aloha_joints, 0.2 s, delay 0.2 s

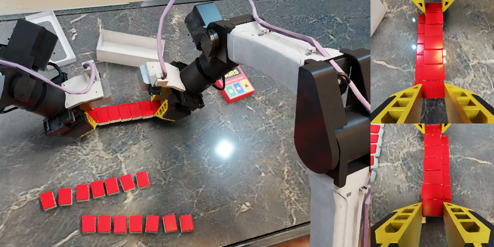R joints 19 129 95 -51 -37 -80, 386 -72 39, -12 59 -79, 98 20 -1, 28. L joints -23 113 68 -22 31 49, 360 67 39, 12 -60 -79, -98 -20 1, 28. Camera 3 15 693, 45 -18 -87, -9 -98 16
[-0.400, 1.980, 1.195, -0.377, 0.533, 0.851, 0.30, 0.336, 2.244, 1.656, -0.883, -0.647, -1.402, 0.30]

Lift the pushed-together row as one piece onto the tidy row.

[-0.402, 2.020, 1.281, -0.347, 0.625, 0.890, 0.19, 0.367, 2.300, 1.759, -0.903, -0.757, -1.416, 0.18]
